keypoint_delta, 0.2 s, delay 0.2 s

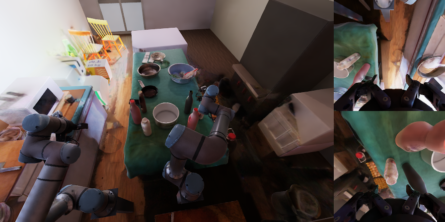R 333 851 781, 11 87 48, -97 0 23, 88. L -546 711 427, -6 89 45, -99 1 -17, 88. Camera 1110, 0 78 62, 100 0 0

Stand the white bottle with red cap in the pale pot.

R504510512501501498501500502
